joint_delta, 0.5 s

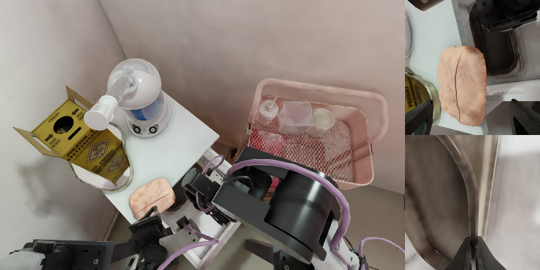R joints 59 131 42 29 -5 98, 182 14 89, 18 45 -87, -58 -67 -46, 3. L joints -95 98 49 -51 -42 -36, 91 75 266, 67 8 -74, -65 -42 -64, 66. Camera 83 -38 812, 40 3 -92, 3 -100 -2

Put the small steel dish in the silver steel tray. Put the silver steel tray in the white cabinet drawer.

R501503496510506499497 L500500500500500500501
